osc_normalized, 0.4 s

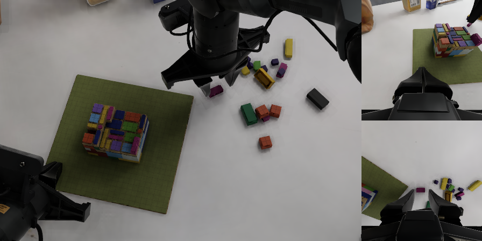R 337 -134 29, -7 -3 -100, 19 -98 1, 34. L 270 133 13, 62 -40 -68, -54 -84 0, 0. Camera 8 -3 688, 39 -9 -92, -27 -96 -2

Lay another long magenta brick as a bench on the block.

[0.005, 0.001, -0.048, 0.000, 0.000, 0.000, 0.30, 0.000, 0.000, 0.000, 0.000, 0.000, 0.000, 1.00]
